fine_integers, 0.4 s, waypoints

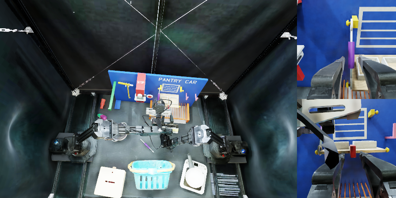R 207 -108 180, 89 -5 45, -6 -100 0, 26. L 271 -42 236, 99 -6 -11, -6 -100 4, 23. Camera -231 66 1244, 45 -4 -89, 1 -100 5
20748,-10772,18048,16262,-462,26248,2559,27109,-4239,23577,22888,-189,20473,2328

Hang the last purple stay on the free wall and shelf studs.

19010,-10700,17100,16221,-500,26200,2538,25173,-4258,24028,22836,-136,20458,2378
